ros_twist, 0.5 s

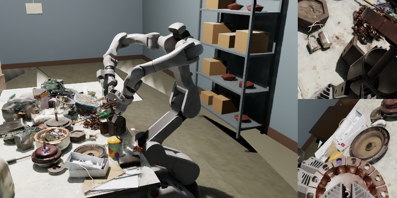R 360 27 235, 34 76 -55, 48 -65 -59, 10. L 359 128 153, 10 -57 -82, -73 -60 33, 36. Base. Camera 918 1633 859, -44 -83 -34, -89 46 0

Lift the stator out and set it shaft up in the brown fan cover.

right_twist: {linear: {x: 0.057, y: 0.004, z: 0.033}, angular: {x: 0.76, y: 0.28, z: -0.44}}
right_gripper: {position: 0.000}
left_twist: {linear: {x: 0.042, y: 0.032, z: 0.093}, angular: {x: -0.86, y: 0.45, z: 0.52}}
left_gripper: {position: 0.044}
cmd_vel: {linear: {x: 0.000, y: 0.000}, angular: {z: 0.000}}
